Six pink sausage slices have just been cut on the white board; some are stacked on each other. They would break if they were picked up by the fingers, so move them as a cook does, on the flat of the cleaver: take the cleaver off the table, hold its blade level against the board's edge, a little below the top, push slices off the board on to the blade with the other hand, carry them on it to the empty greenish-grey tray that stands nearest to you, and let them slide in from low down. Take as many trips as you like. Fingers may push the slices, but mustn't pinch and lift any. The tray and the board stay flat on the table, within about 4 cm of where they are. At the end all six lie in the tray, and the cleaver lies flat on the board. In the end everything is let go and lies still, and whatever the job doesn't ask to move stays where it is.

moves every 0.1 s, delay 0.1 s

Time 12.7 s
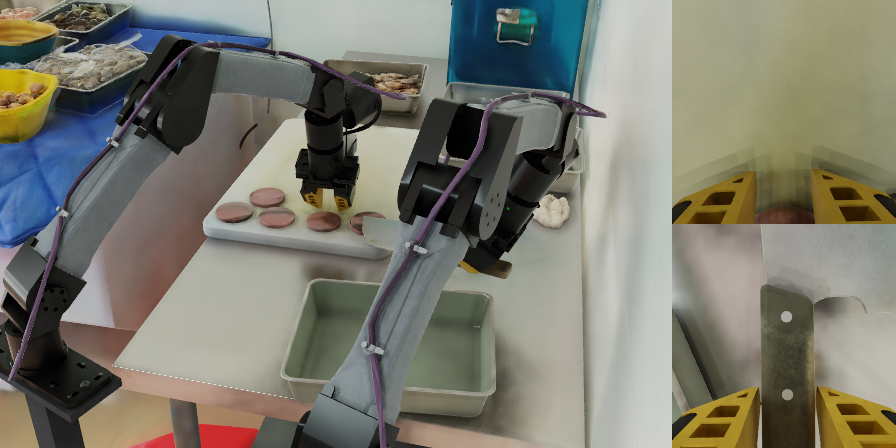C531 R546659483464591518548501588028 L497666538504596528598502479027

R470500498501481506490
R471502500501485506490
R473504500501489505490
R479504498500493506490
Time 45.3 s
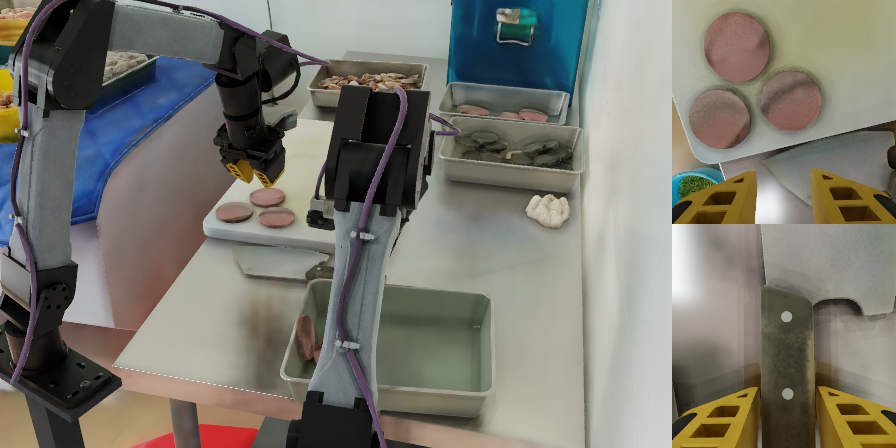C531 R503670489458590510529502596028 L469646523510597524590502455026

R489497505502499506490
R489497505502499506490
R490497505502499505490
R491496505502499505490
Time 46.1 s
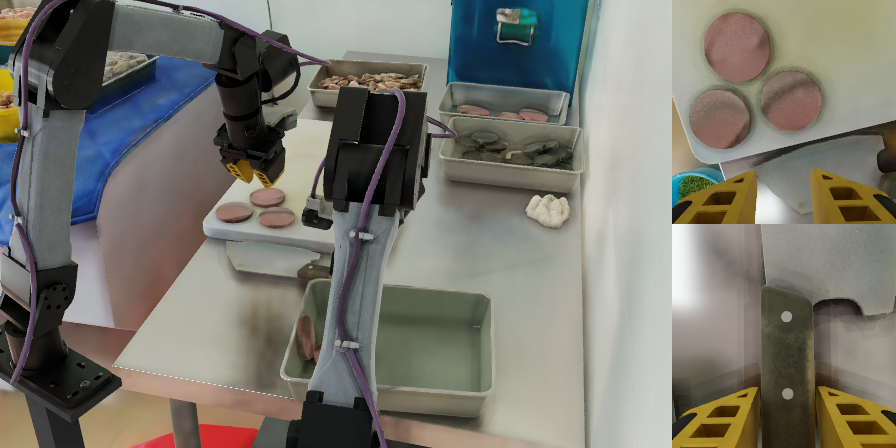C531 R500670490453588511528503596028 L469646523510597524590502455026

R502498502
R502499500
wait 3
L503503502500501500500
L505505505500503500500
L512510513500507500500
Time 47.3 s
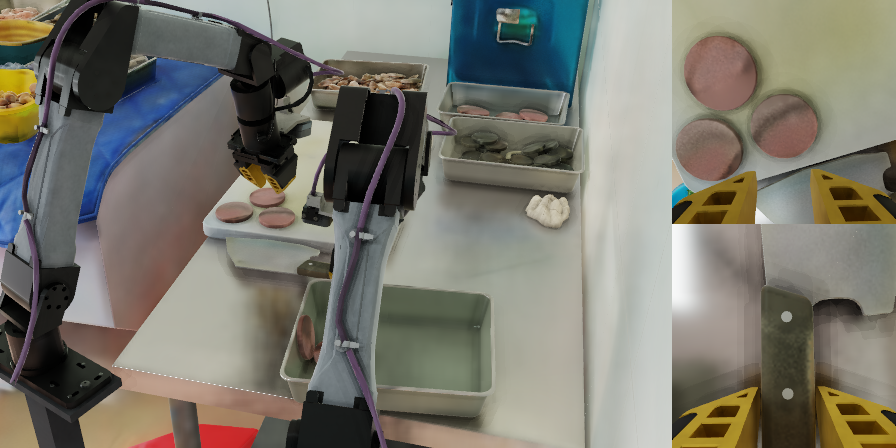C531 R500669491453587512528502596028 L474651528510597521585503448026

R501501500 L523512525502515497500
R500503498 L522511523502514497500
R500504497 L520512520502513497500
R500503497 L514508514501510497500
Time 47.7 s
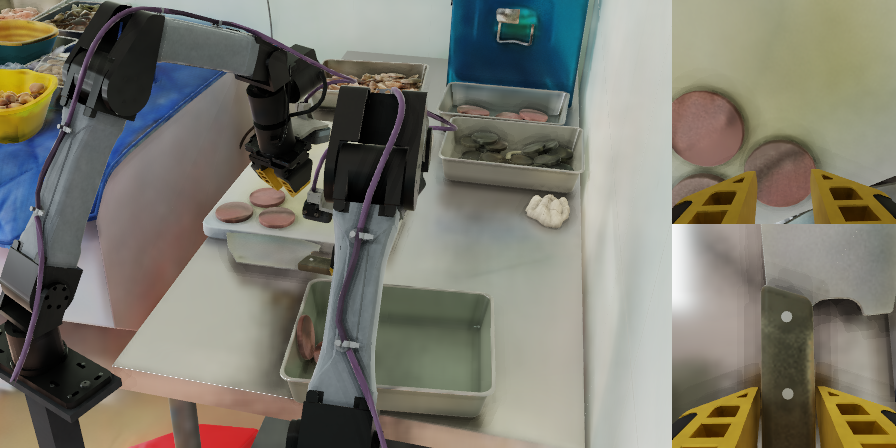C531 R500668493453587513527500596028 L480656534513597520578503438026

R500503497 L510510511501508497500
R500503497 L508511509501506497500
R500503497 L507511509501505497500
R500502497 L507512508501503497500
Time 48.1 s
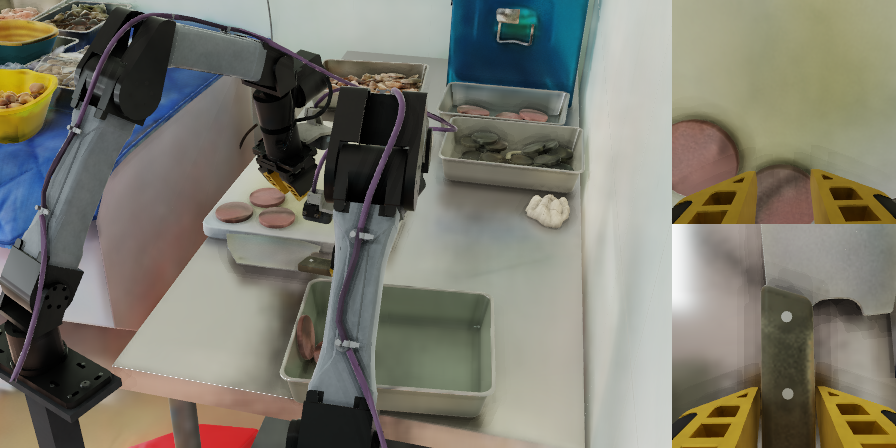C531 R500669492453587512527501596028 L483660536514597518574502432026

R500501497 L506510507502503497500
L505510506502502496500
L504508505502502497500
L502512503
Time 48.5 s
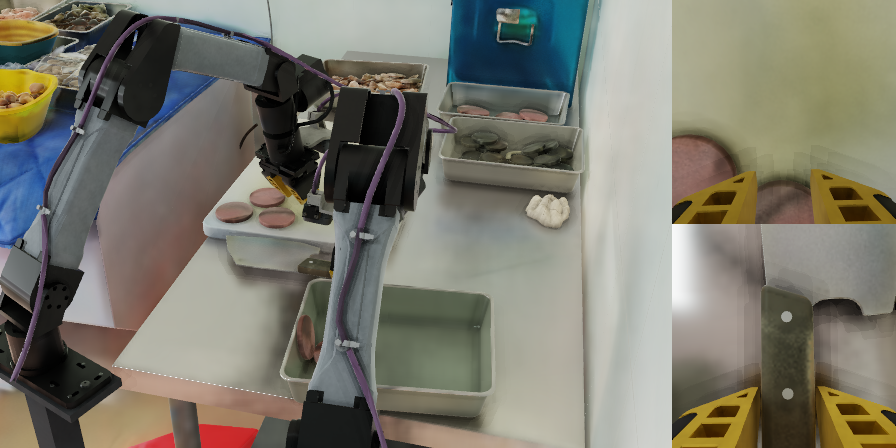C531 R500669492453587512527502596028 L484661538516597520573503432026

L500516501
L499516500
L499517499
L499516499
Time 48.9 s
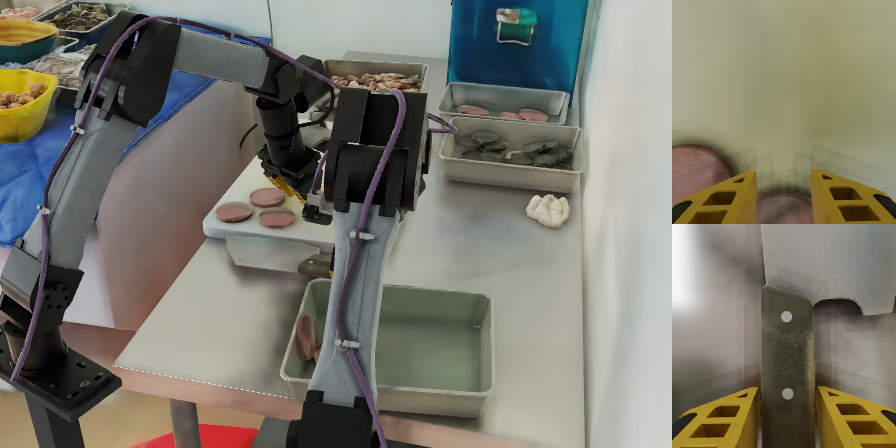C531 R500669492453587512527502596028 L484662538516596521573503432026

L498515499
L498514498
L498513498
L498512498
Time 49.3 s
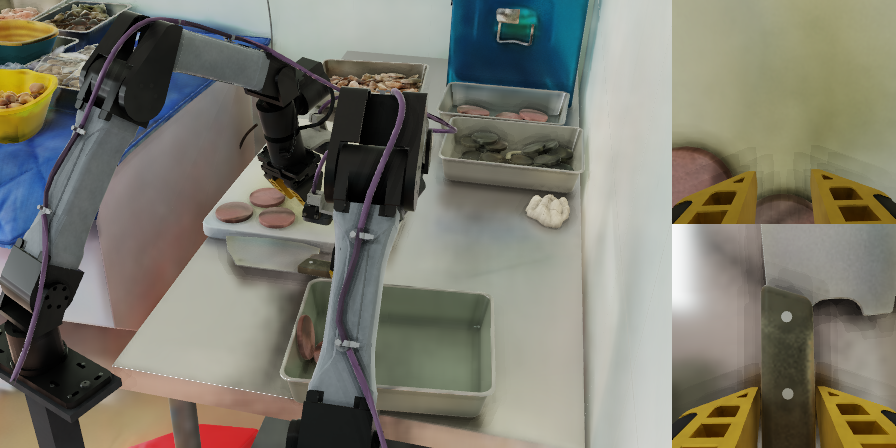C531 R500669492453587512527502596028 L484663538516596521573503432026

L498512498
L499510499
L500506500
hold
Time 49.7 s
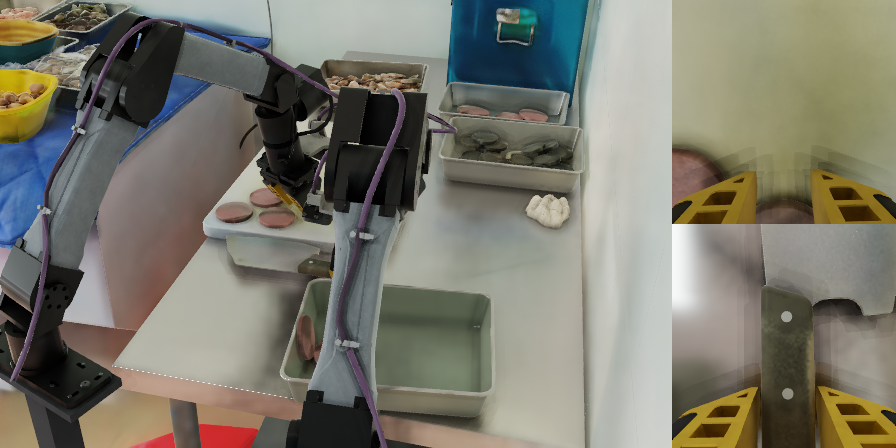C531 R500669492453587512527502596028 L484665538516597520572502431026

hold
hold
hold
hold
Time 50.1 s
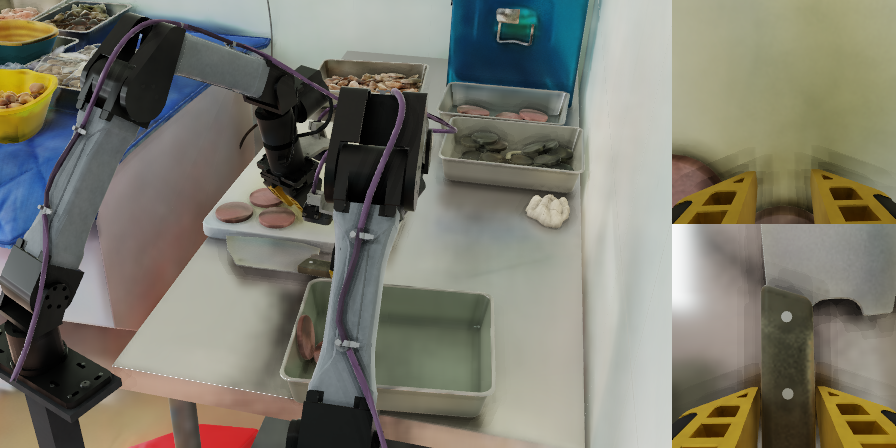C531 R500669492453587512527502596028 L484666538517596520572502431026

L498499498
L497499497
L494498494
L491498491
L487498487499498500500
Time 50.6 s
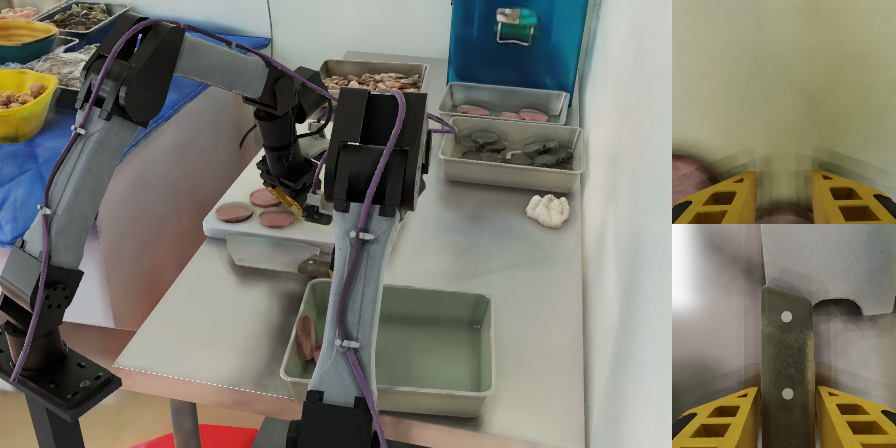C531 R500669492453587512527502596028 L484666538519596521572501431026

L483498484499496501500
L480498480498494502500
L478498477497492503500
L477498477497490504500
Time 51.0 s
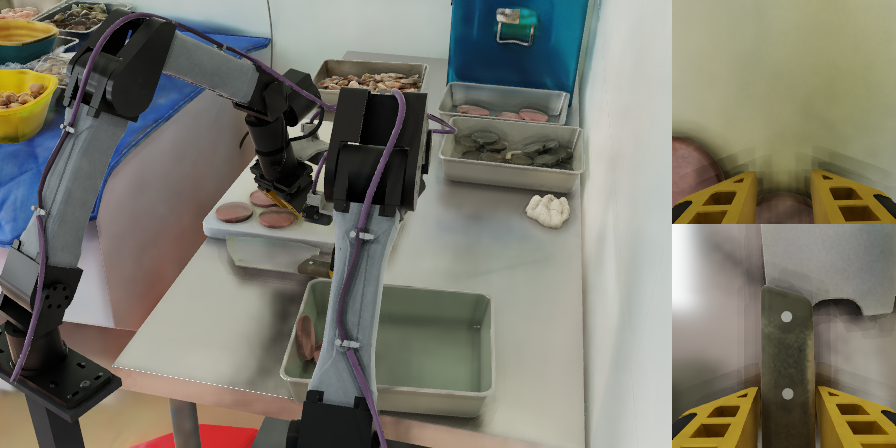C531 R500669492453587511527502596028 L482666536521595523573501431026

L477498477497489504500
L477498476497489504500
L477498476497489504500
L476499476497488505500
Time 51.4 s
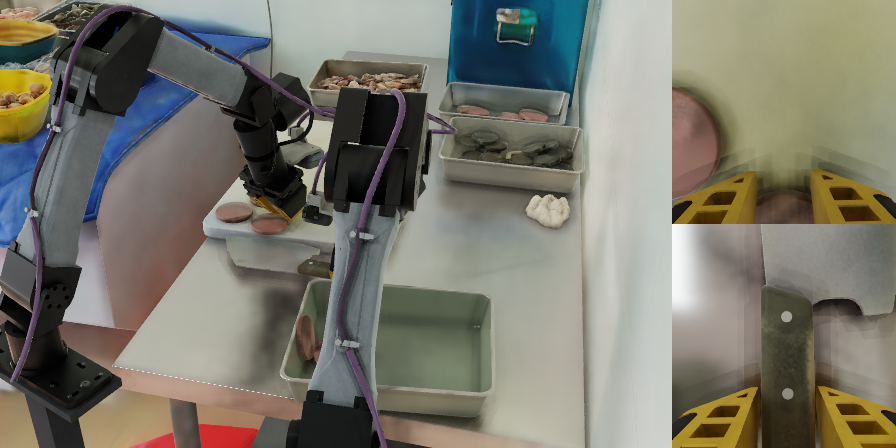C531 R500669492453587511527502596028 L478666531521595524577499436026

L476498476497488505500
L476499476497488505500
L478498477498489505500
L481499480498491505500
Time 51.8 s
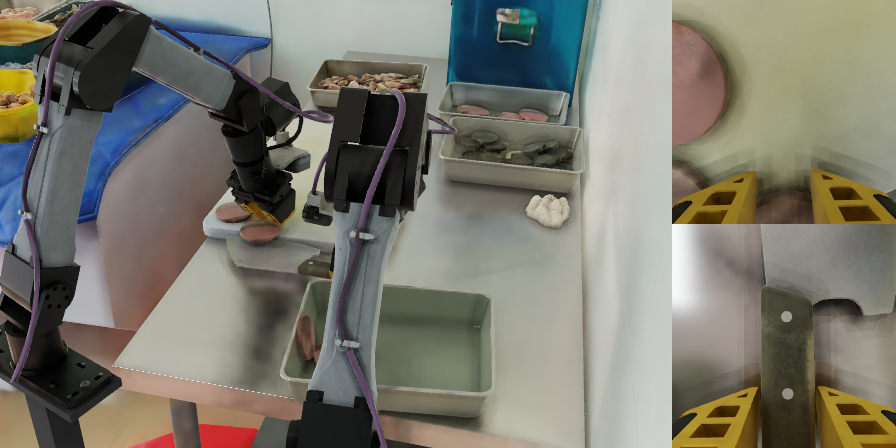C531 R500669492453587511527502596028 L473666527519595524582498443026

L483498482498492505500
L484498483498493505500
L484499482498493505500
L484499482498494505500
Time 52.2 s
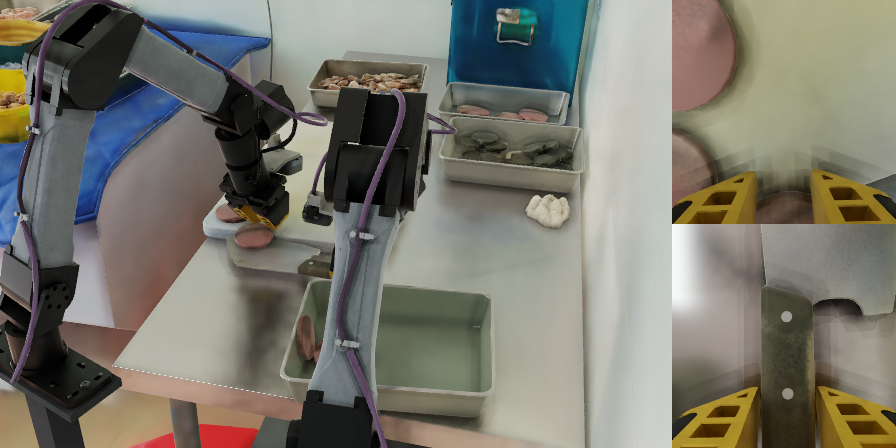C531 R500669492453587511527502596028 L471666524518595525585498448026

L484499482498494505500
L484499482498494506500
L486499484498494506500
L487499486498495506500
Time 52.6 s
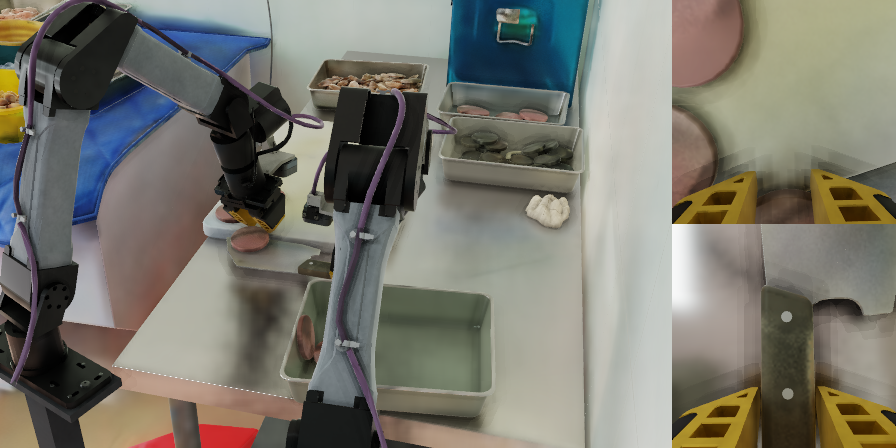C531 R500669492453587511527502596028 L470666522517595526587498450026

L488498487498496505500
L488498487497497505500
L488499487497497505500
L488498487497497505500
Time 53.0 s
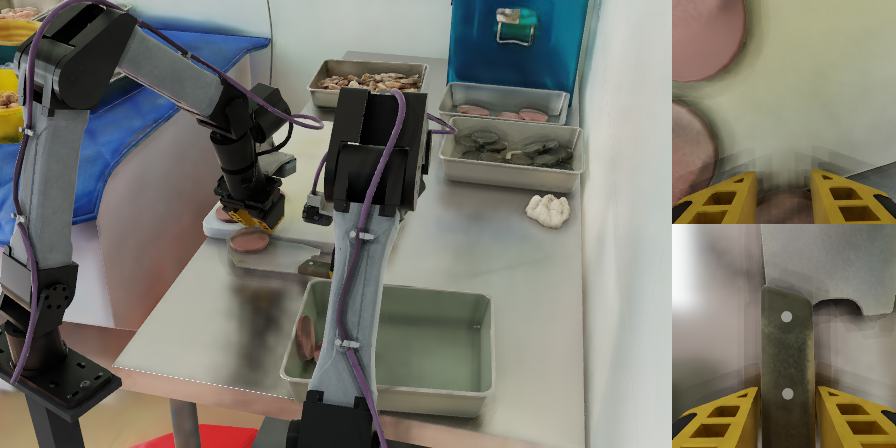C531 R500669492453587511527502596028 L469666522517595526587498451026

L489499488498498505500
L491499490498499505500
L495498495499499503500
L498497500
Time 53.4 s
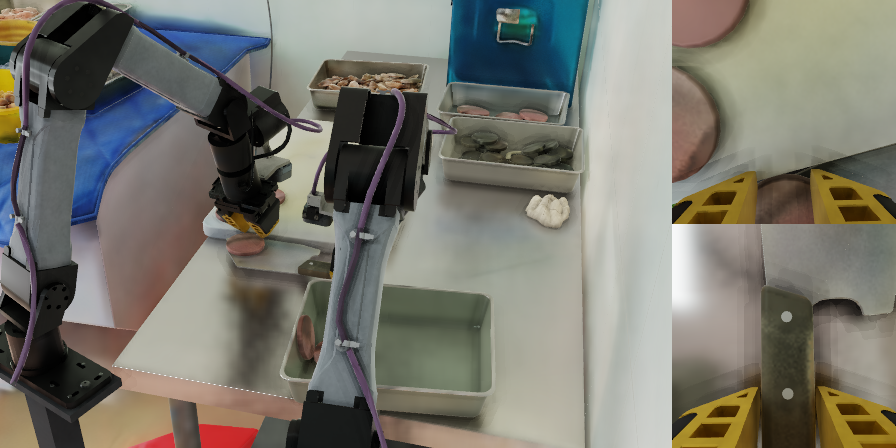C531 R500670491453588511527502596028 L467666518512596523588500453026

R499498502 L501496504
R499498502 L504495506502500498500
R499498502 L504495506503500498500
R499498502 L504495506503501498500
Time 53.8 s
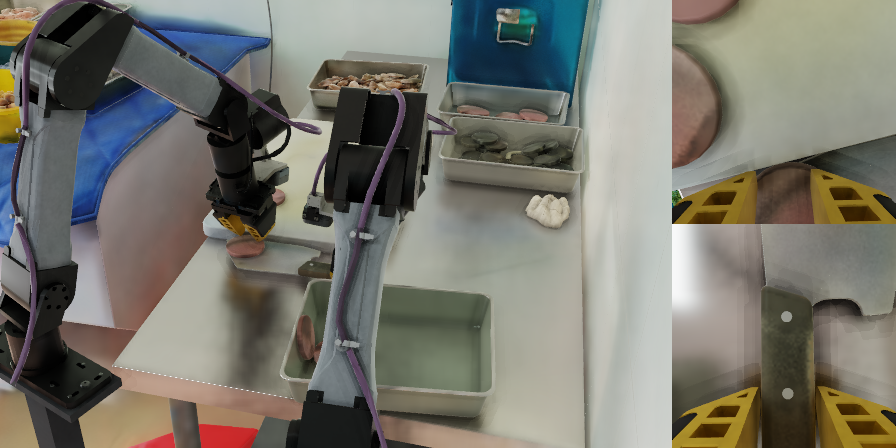C531 R500670491453588511527503596028 L466667517510597522589502454026

R499498502 L504495506503500498500
R500498502 L504495506502501498500
R500498502 L504496505
R500498502 L504496504
R499498502 L504496504
R500499502 L504496504
R500499502 L504496503
R500498502 L504496503
R499499502 L503497503
R499499502 L503498502
L502499500
hold
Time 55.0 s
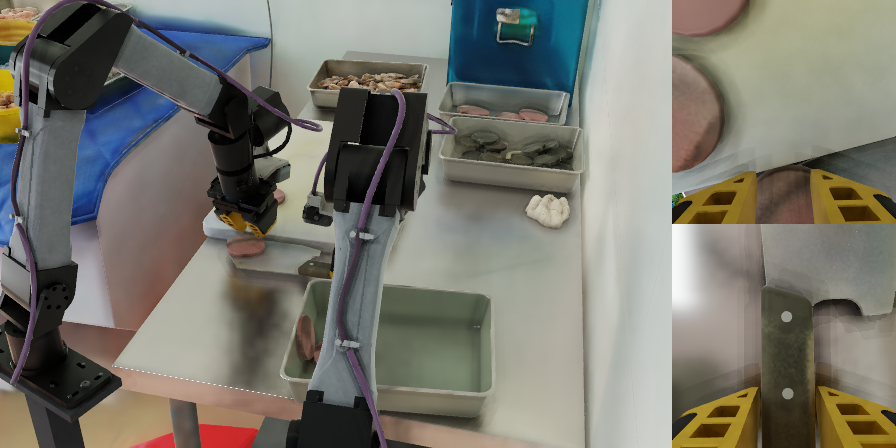C531 R500669491453588511527502596028 L466666518510597523588502453026

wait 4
L500496502
L501492503
L501488505501499500500
L500486505500498501500
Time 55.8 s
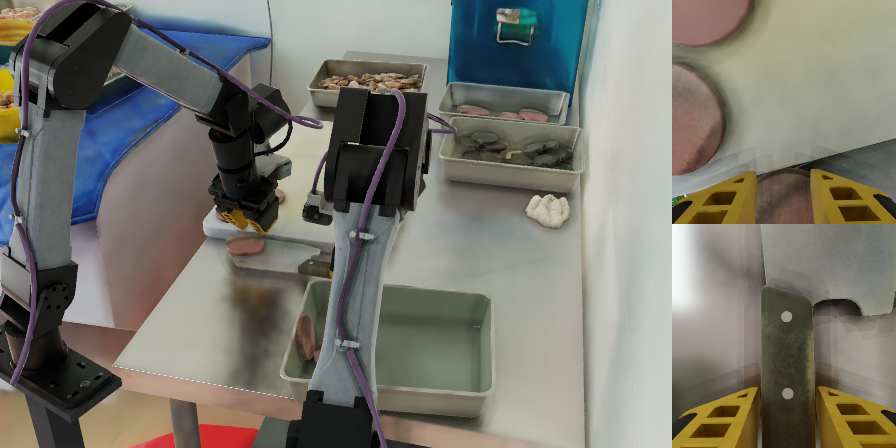C531 R500669492453587511527502596028 L467664519512596525588501453026

L497490504499495501500
L495495504497493502500
R500499500 L493499508496488502500
R500498500 L492501513496483503500
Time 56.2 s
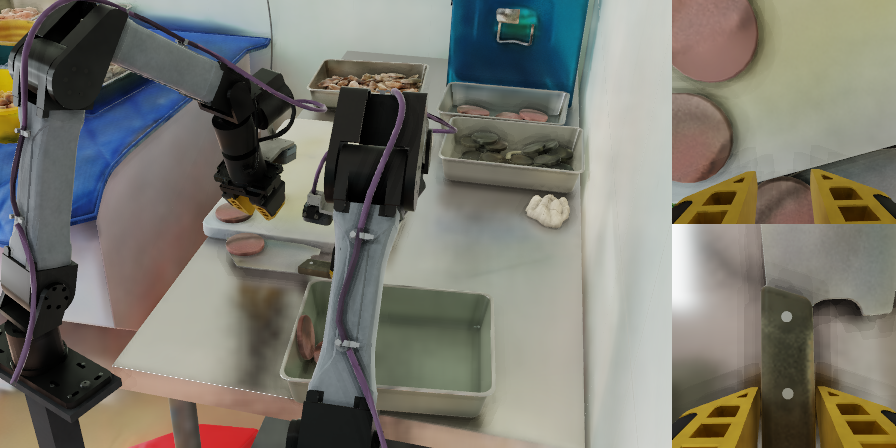C531 R500669492453587511527502596028 L469659523514595527589500455026

R500498500 L492506517496480503500
L490513518494478505500
L488520517492476507500
L487521517492475507500
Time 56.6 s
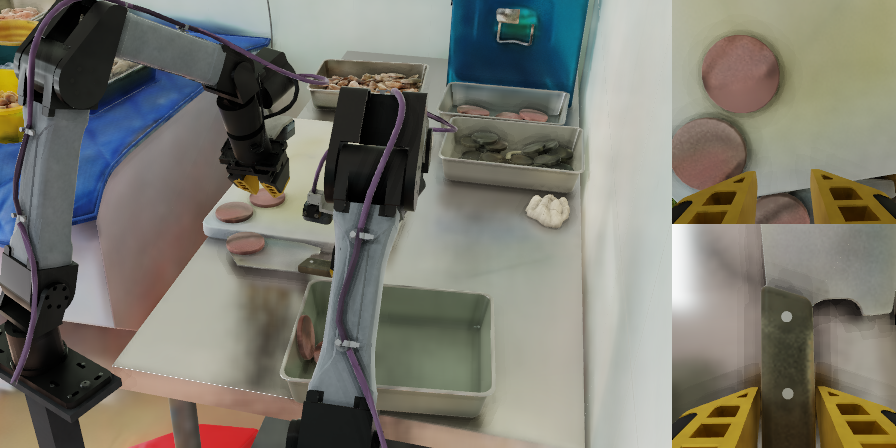C531 R500669492453587512527502596028 L471654530514594531595497468026

L486520517493475507500
L485519517493475507500
L484521519493475507500
L482523519493475507500
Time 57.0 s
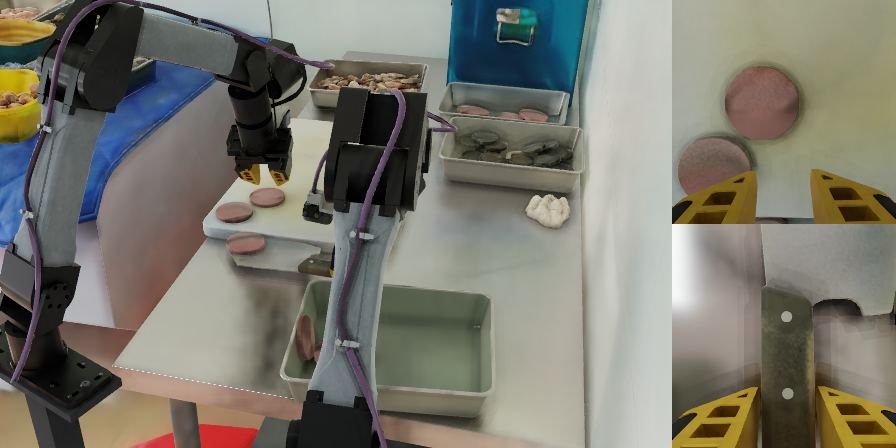C531 R500669492453587512527502596028 L472652539508594532599495490026

L481526518492475507500
L480527517492476507500
L480527516492477507500
L480528514492478507500
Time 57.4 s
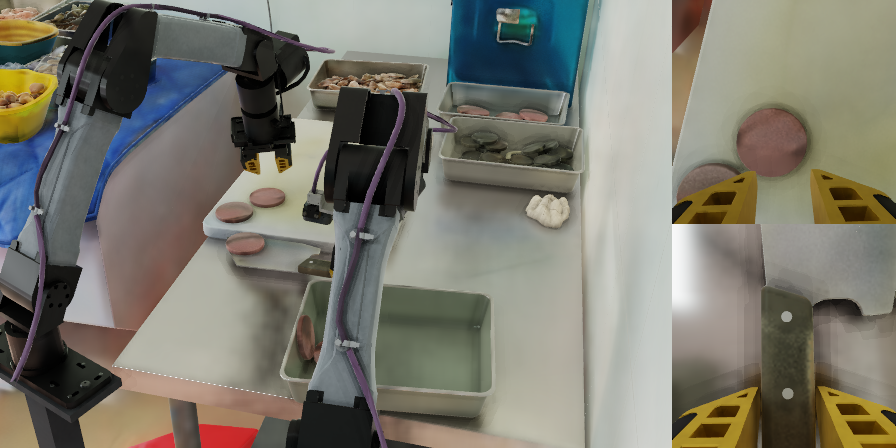C531 R500669492453587511527502596028 L471652547503595532599494508026

L481528512492480508500
L481528510492481508500
L481528507492482508500
L481529506492483508500
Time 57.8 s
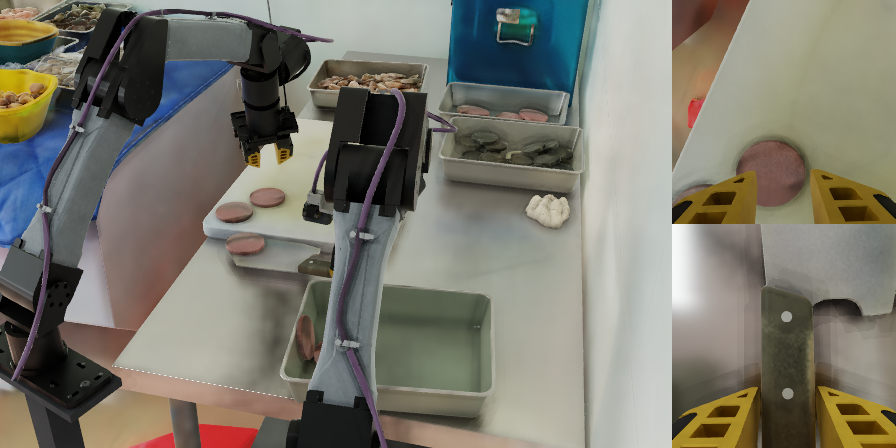C531 R500669492453587511527502596028 L470653554499595532597493524026

L481529504492485508500
L482529503492486508500
L482530501492488508500
L483531501492488508500
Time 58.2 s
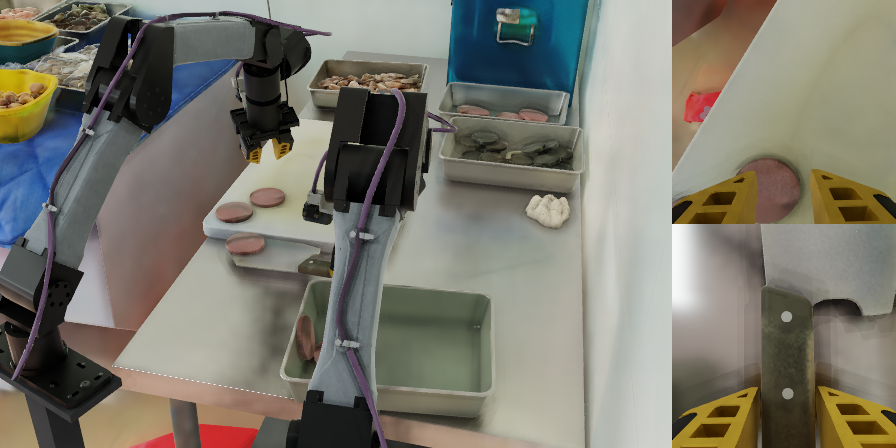C531 R500669492453587511527502596028 L469653558496595531594493534026

L483535498492490508500
L483538496492492508500
L484539494492493508500
L484540494492494508500
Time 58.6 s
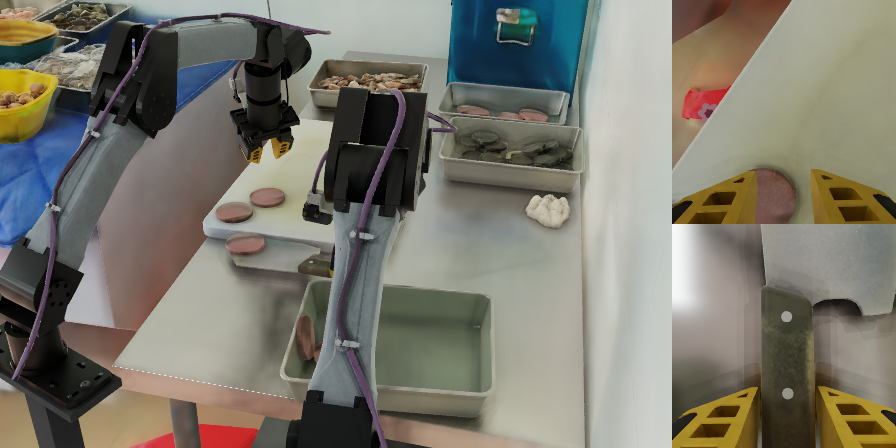C531 R500669492453587511527502596028 L469654560495595530592492539026

L485543493492495508500
L485543493492495508500
L485543492492496508500
L485542493493496508500
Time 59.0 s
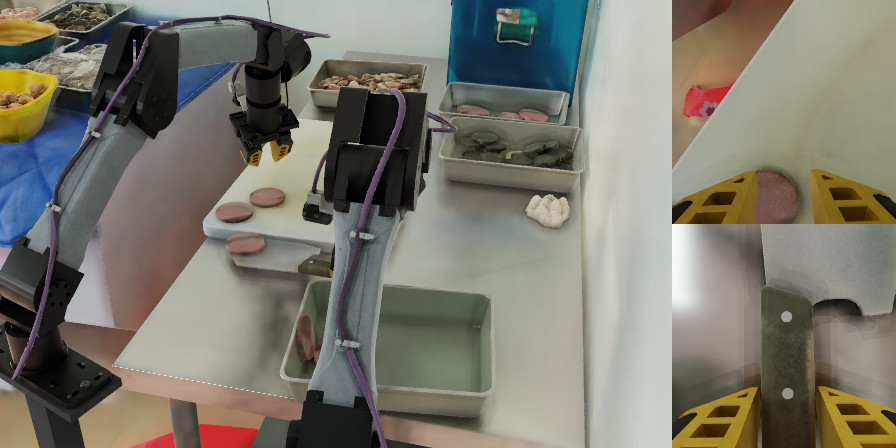C531 R500669492453587511527502596028 L468655559494596529591493540026

L486541494493496508500
L487538495494496507500
L487535496494496507500
L487535496494496507500
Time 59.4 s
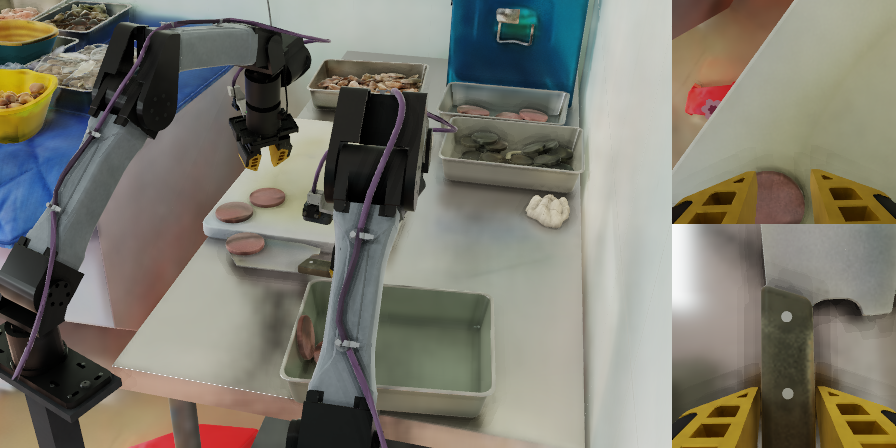C531 R500669492453587511527502596028 L468657559493596528591495540026

L487535496494496507500
L487535496494496507500
L488532496494496506500
L491522496496497505500
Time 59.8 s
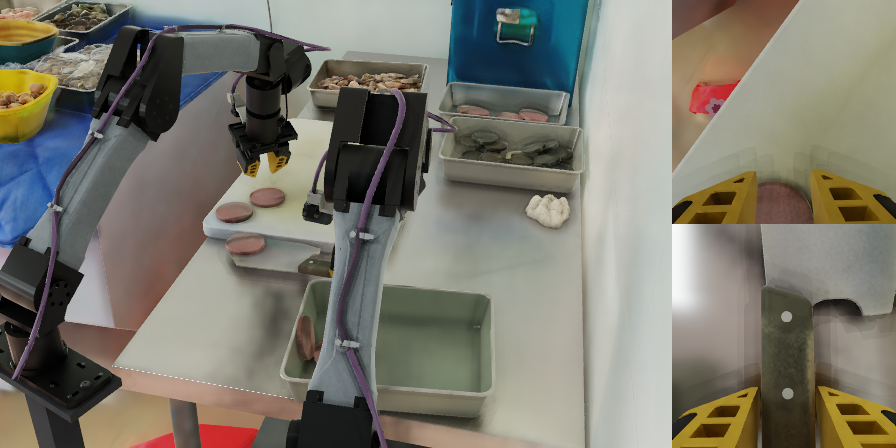C531 R500669492453587511527502596028 L465663558489596524591500543026

L496508498499499502500
L499499499
L500497499
L500498499
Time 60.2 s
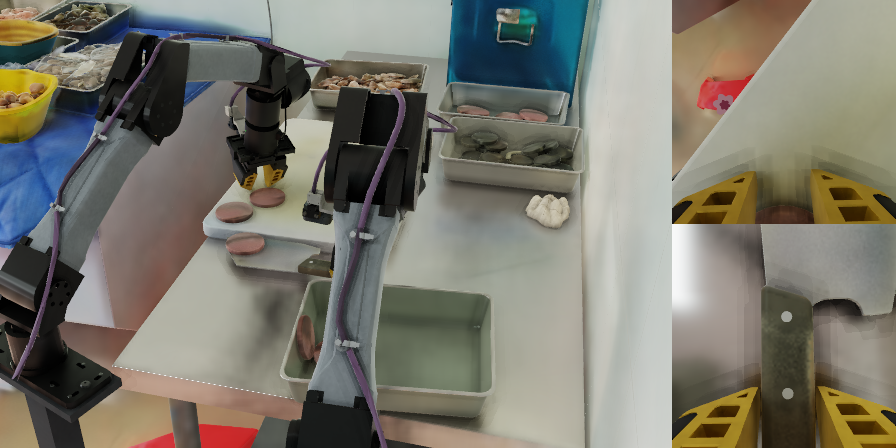C531 R500669492453587511527502596028 L464666558487597522590502544026

L500497499
L500496499
L500496497
L501496496
L503497492
L505497488
L507497483500502501500
L509497480499503501500
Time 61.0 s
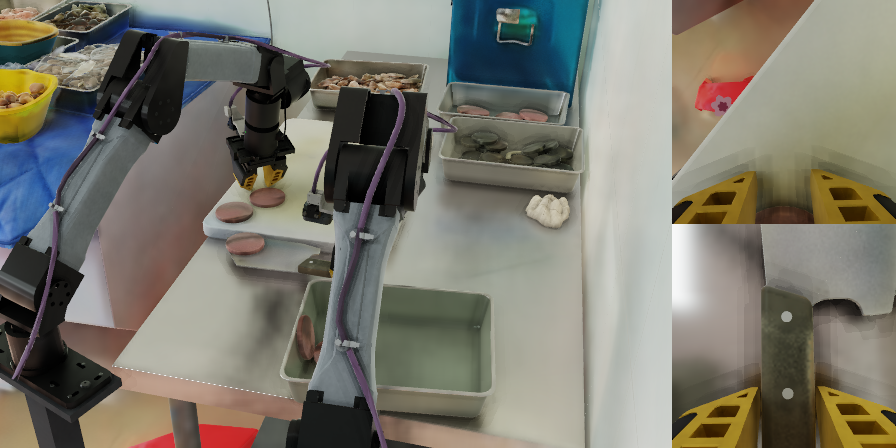C531 R500669492453587511527502596028 L464666558487596525590501545026

L512497474498505500500
L514497469496506499500
L516497465495508499500
L517497465495508498500
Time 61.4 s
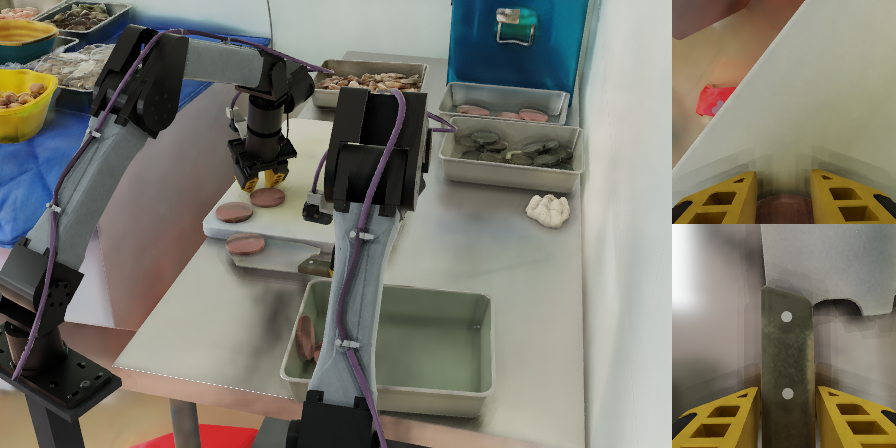C531 R500669492453587511527502596028 L465666555485595528590501544026

L517497464494509498500
L517497463494509498500
L518497462493510498500
L517497462493510497500
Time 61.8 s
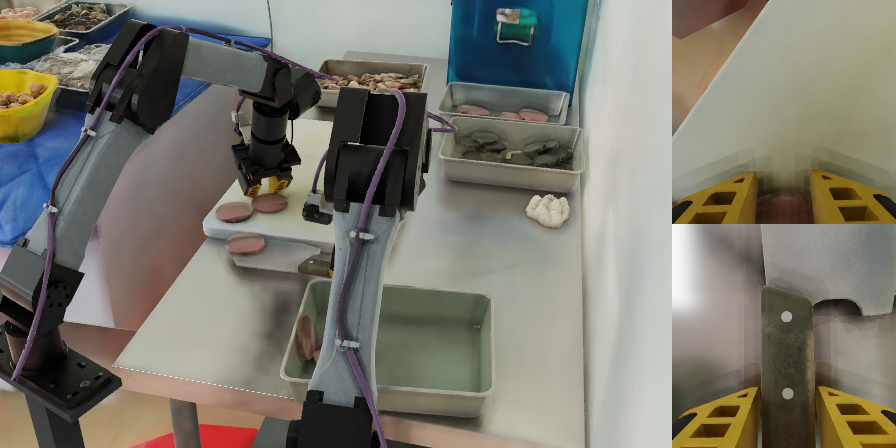C531 R500669492453587511527502596028 L467666549485594530592502540026

L517497463493510497500
L516497462493510497500
L516497462493511497500
L516497461493511497500
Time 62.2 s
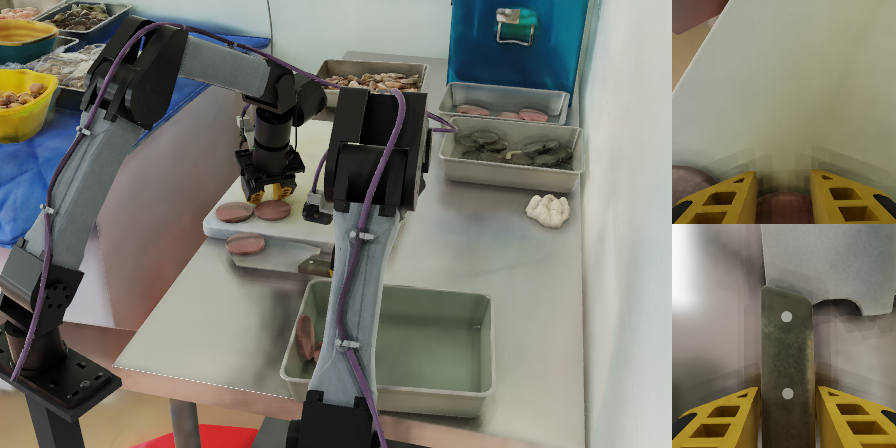C531 R500669492453587511527502596028 L469666544486594531593503536026

L516498461493511497500
L515498462493511497500
L515498462492511497500
L514498461492512497500
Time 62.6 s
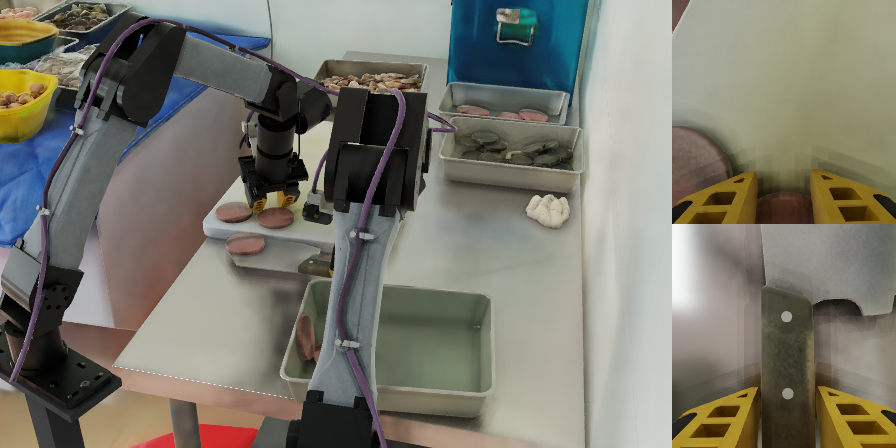C531 R500669492453587511527502596028 L471666537487594532595502531026

L514498460492512498500
L514498459492512498500
L514498460492512498500
L512498460492511498500
